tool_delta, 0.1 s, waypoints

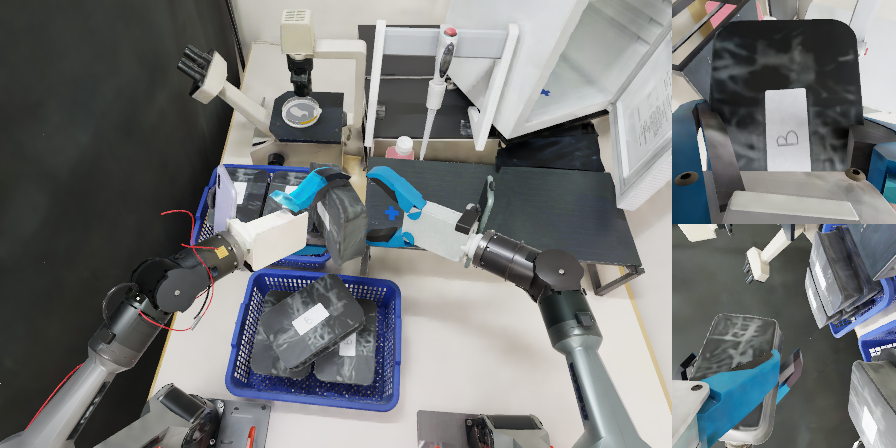R 52 554 384, -80 20 57, 2 95 -32, 109. L -7 560 379, 66 31 68, 6 -93 37, 118. Camera 915, 0 85 53, 100 0 0

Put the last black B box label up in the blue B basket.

R470497471491502441500 L508501495505503552483
